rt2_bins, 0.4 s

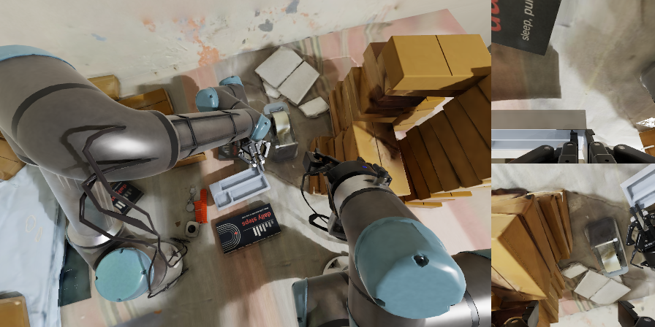R 281 -174 331, 70 -12 -71, 18 98 1, 87. L 348 -12 53, -74 -38 -55, 46 -89 -1, 10. Camera 81 2 761, 37 5 -93, 7 -100 -3

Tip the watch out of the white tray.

0 128 128 128 128 128 128 2 128 128 123 128 128 128 255
